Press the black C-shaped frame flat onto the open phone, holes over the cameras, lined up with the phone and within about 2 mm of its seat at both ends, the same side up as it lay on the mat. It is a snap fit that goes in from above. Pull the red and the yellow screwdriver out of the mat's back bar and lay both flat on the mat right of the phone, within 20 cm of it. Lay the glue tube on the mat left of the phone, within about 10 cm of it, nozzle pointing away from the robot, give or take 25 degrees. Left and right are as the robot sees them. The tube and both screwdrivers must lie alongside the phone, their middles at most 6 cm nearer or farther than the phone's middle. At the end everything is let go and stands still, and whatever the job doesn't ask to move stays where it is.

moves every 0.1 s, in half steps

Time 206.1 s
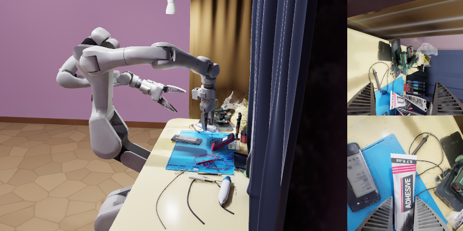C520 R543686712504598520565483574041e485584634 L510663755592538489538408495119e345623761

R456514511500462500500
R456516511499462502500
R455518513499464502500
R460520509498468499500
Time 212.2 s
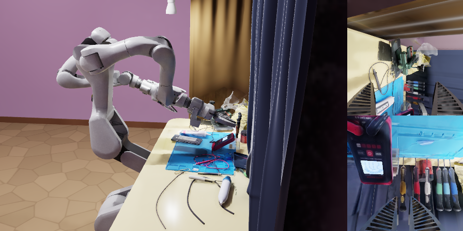C520 R574669684591540491509501600022e485574642 L510663755592538489538408495119e345623761

R529518492
R521514493
R512512494e501520488
R505508496502502501494e500514490
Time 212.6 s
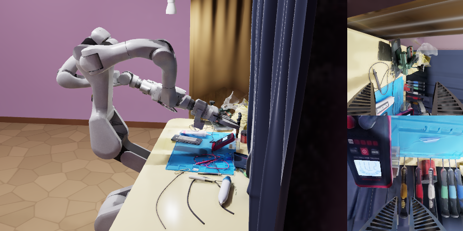C520 R579671683591540491509501600022e485577640 L510663755592538489538408495119e345623761

R500504497502502501494
R499502502500502500490
R499500502500502500492
R499500502502500501494
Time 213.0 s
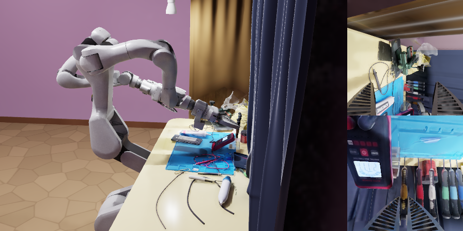C520 R579672683591540490510501599011e485578640 L510663755592538489538408495119e345623761

R498500499502500501495
R499500502500500500495
R499472502500500500504
R500444500
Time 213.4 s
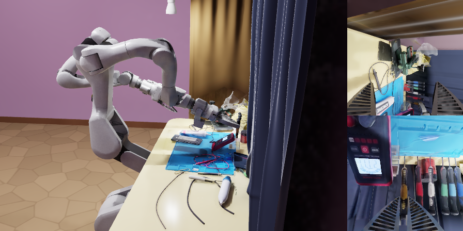C520 R579669683591541491510501600011e485576640 L510663755592538489538408495119e345623761

R501456498
R504482495
hold
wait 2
R473490502503502515500
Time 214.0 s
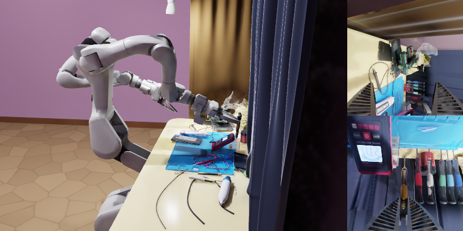C520 R578665683590543491510500599011e484570637 L510663755592538489538408495119e345623761

R449482506507504531500
R445476503507504536500
R445478493507506536500
R445488486507504536500
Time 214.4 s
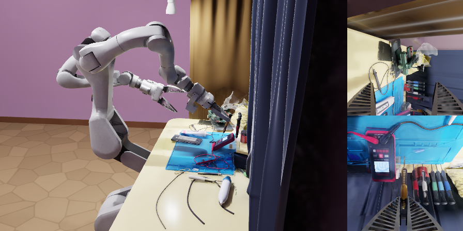C520 R566663684576565490514498599011e480560628 L510663755592538489538408495119e345623761

R448498482510504536500
R448510475510506536500
R448516470509504537500
R452520468509504537500
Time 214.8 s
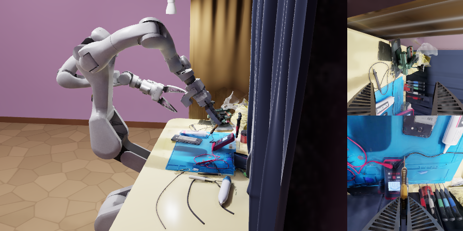C520 R554667679555583493518496598011e475557617 L510663755592538489538408495119e345623761

R452520468509506535500
R450522469509506535500
R450522469510504536500e491528463
R450526469509504537500e496538469
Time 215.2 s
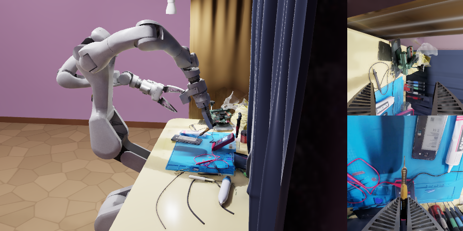C520 R545670674535594497522495598011e473559611 L510663755592538489538408495119e345623761

R447536467508506539500
R449538471509506537500
R452540473509506537500
R456546476509506537500
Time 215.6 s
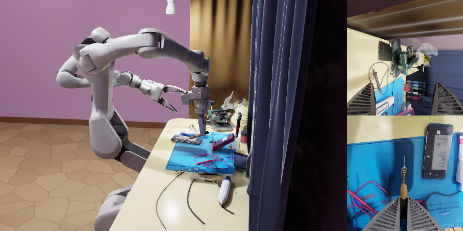C520 R533678668505600503528496596011e474568609 L510663755592538489538408495119e345623761

R458552480509504537500
R461554485507504536500
R469550488507502531500
R475546490506502525500e520546533
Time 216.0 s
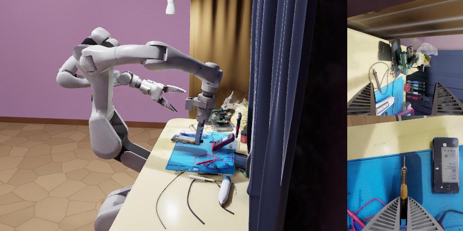C520 R526687665482598509532498595011e478580613 L510663755592538489538408495119e345623761

R484528495503502512500e513514525
R496522499501500506500
R499522502502500507500
R495526496501500508500
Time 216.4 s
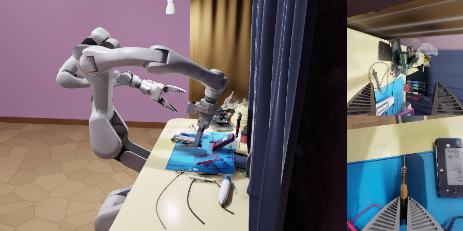C520 R525692664476596510533498595011e480584617 L510663755592538489538408495119e345623761

R494522501501500508500e510518526
R494520501501500506500e509508525
R500514500500498503500
R497512500
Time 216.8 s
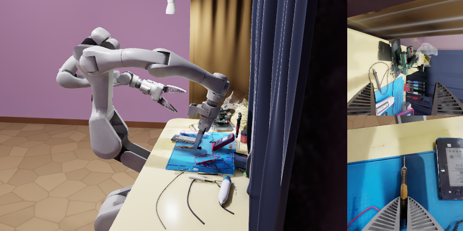C520 R524695664472595511533498595011e481587621 L510663755592538489538408495119e345623761

R495514496499500504500
R498512499
R499514502e505494514
R497510500500500500514e504486508
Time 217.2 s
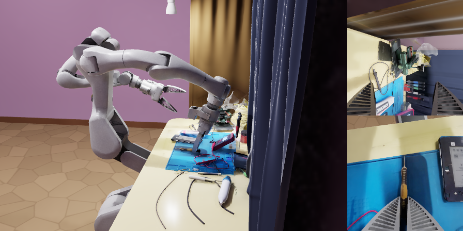C520 R523697664470595511533499594011e482590622 L510663755592538489538408495119e345623761

R504498501500498497512
R503498500500500500508
hold
hold
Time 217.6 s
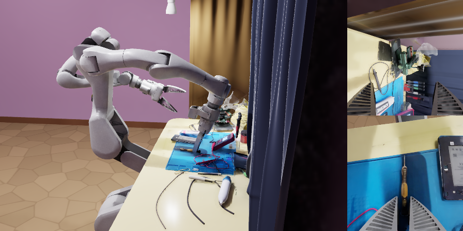C520 R524697664471595511533499594021e482589623 L510663755592538489538408495119e345623761

hold
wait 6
R514466498499498494500
R527434498499498492500
R542434505497496478500
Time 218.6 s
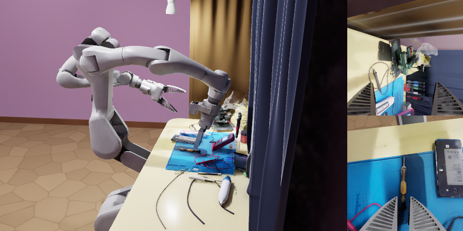C520 R526691664473596511531498595021e482584622 L510663755592538489538408495119e345623761

R546452515497492468500
R544462519495492464500
R544468519497492462500
R544470519497492462500
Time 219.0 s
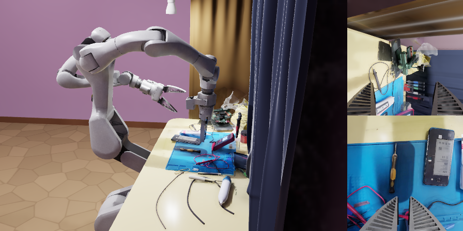C520 R535684670499600508523493597021e478563619 L510663755592538489538408495119e345623761

R542472517497492462500
R541474519495492461500
R541474519497492462500
R541474519497490462500
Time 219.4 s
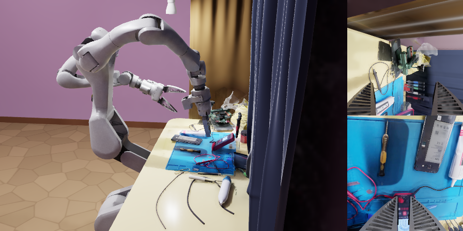C520 R543679675525597506514490599021e473551618 L510663755592538489538408495119e345623761

R539476518495490464500
R538476519495492464500
R537476521497492462500e494490501
R537476521497490462500e500498503
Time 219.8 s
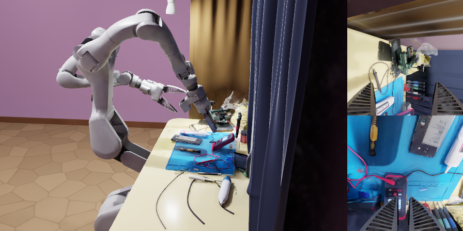C520 R551674679549587506504491599021e471547619 L510663755592538489538408495119e345623761

R536478523498492463500
R534482524497492465500
R532484524497490465500
R533484523497490465500
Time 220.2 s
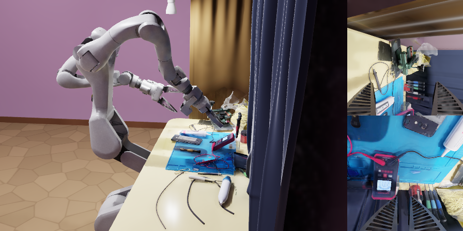C520 R559669685569571509495493600021e474548624 L510663755592538489538408495119e345623761

R533486523497490465500
R534490521497490465500
R531496519496492469500
R519500515497494480500
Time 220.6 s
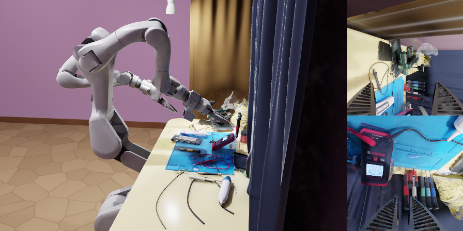C520 R565667689583554512488497599021e479554633 L510663755592538489538408495119e345623761

R520504510498496486500
R522506504498496486500
R518508503500496487500e512536507
R513506503500498490500e510532500
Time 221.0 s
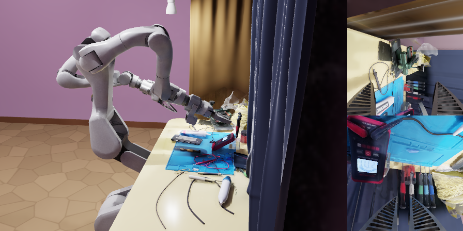C520 R569667691587547514484499599021e481560636 L510663755592538489538408495119e345623761

R512506497501500493500
R514504498499500494500
R513504500498498493500
R513502500499498492500
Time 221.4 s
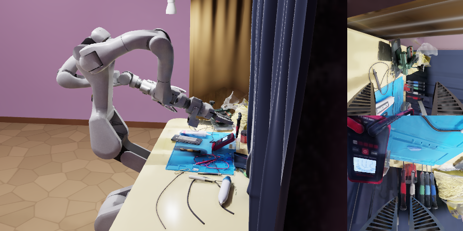C520 R571668691589543515484500599021e483564638 L510663755592538489538408495119e345623761

R510502500501498493500e505526486
R506500499e502518481
R504504488
hold
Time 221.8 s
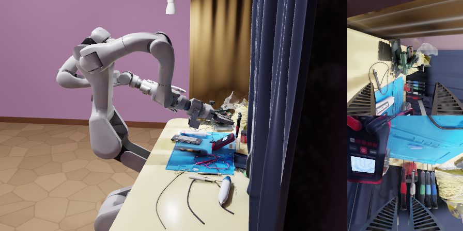C520 R572669691590541515483500599021e483567636 L510663755592538489538408495119e345623761

hold
hold
R514506501
R529512502497502500500
R532516504
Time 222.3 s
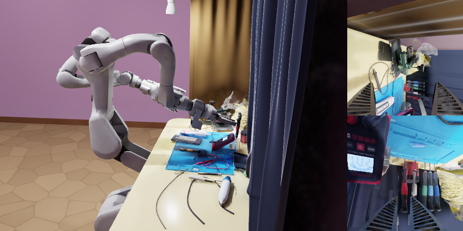C520 R576670691590541514484501599021e483569636 L510663755592538489538408495119e345623761

R529516505e502526484
R520512503e500524480
R514510495
R507504498500500500494
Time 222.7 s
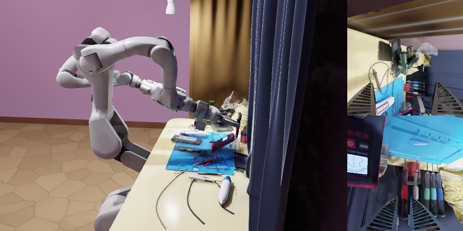C520 R580672691590541514484502599020e484573634 L510663755592538489538408495119e345623761

R502500501500500500494
R500500503502500501490
R500500503502500501492
R500500500500500500493
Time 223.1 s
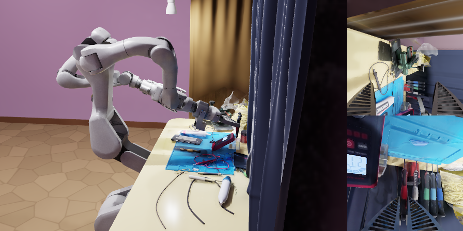C520 R580672692590541514484501599012e484573633 L510663755592538489538408495119e345623761

R500500500500500500494
R500498500500500500495
R500500500500500500504
R500472500
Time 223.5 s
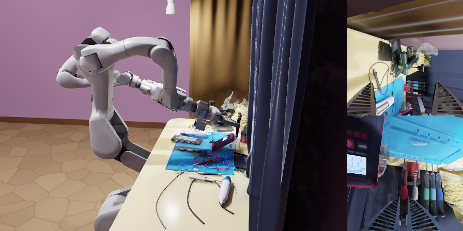C520 R580672692590541514484501599012e484573633 L510663755592538489538408495119e345623761

R500444500
R501456498
R502480497
hold
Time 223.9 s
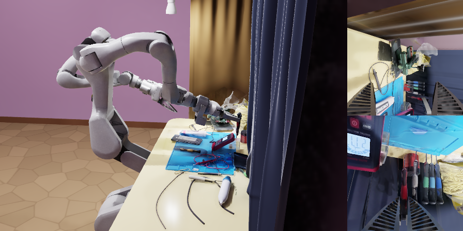C520 R580665691590541514484501599012e482566632 L510663755592538489538408495119e345623761

hold
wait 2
R475492503503504515500
R451484508504508531500
R445476503502510537500
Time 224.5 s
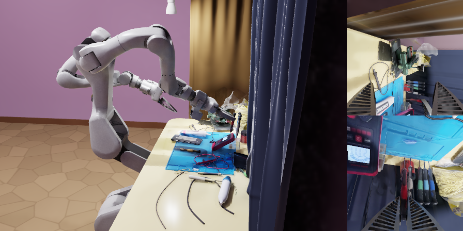C520 R575665693585551513487498599012e481561629 L510663755592538489538408495119e345623761

R447478497502510537500
R449486491503510535500
R448496485503510535500
R450508479503510538500
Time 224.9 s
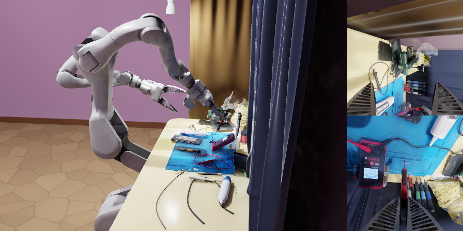C520 R561664692566575508496493600012e475552622 L510663755592538489538408495119e345623761

R454514475503512538500
R454518472503512535500
R452520470503510535500e495516474
R452522470502510537500e501524476
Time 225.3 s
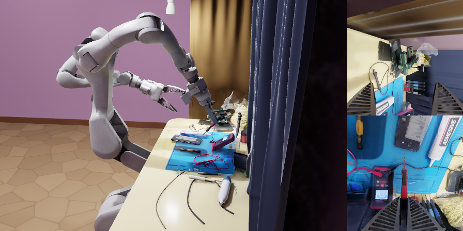C520 R551668687544589506506490599012e474552618 L510663755592538489538408495119e345623761

R450530469503512538500
R449534471503512538500
R450534474503510538500
R453536476503510538500
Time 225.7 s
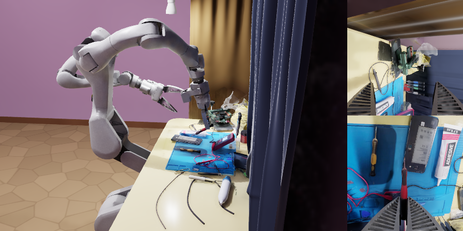C520 R541674682522597506515491598012e475557616 L510663755592538489538408495119e345623761

R454540477503510538500
R458546480503510538500
R459552481502510540500
R462554483502510537500
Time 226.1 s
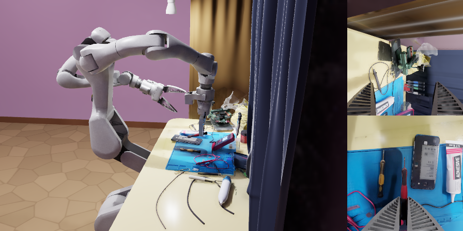C520 R532683678492599508527494596012e480571619 L510663755592538489538408495119e345623761

R469552488503508532500
R475544490502506524500
R482542494501502518500
R490534497500502513500
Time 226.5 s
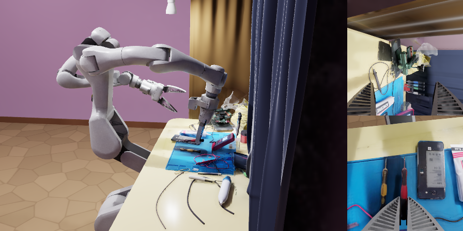C520 R528690676477597510531497595012e483584625 L510663755592538489538408495119e345623761

R493530499501502508500e506530528
R493524499499502507500e506520525
R498518499
R496518495499500504500
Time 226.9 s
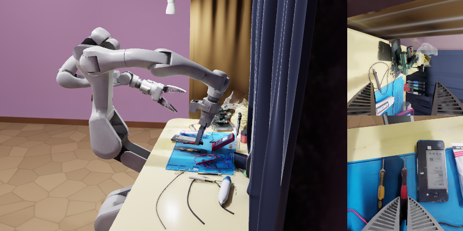C520 R527693677474596512532497595012e483589628 L510663755592538489538408495119e345623761

R495516494
R495514496499500504500
R497512500e503510520
R498514499e502502517
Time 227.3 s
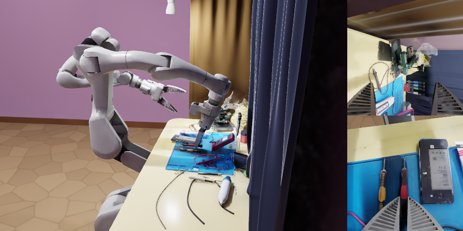C520 R526697676471595512533499594012e483593631 L510663755592538489538408495119e345623761

R503506500498498499514
R503500500500500500511
R501502496500500500507
R499504494
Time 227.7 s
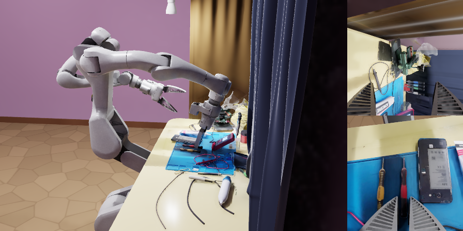C520 R527697677471595512533498594021e484593632 L510663755592538489538408495119e345623761

R498504496
R498502493
R498502496
hold
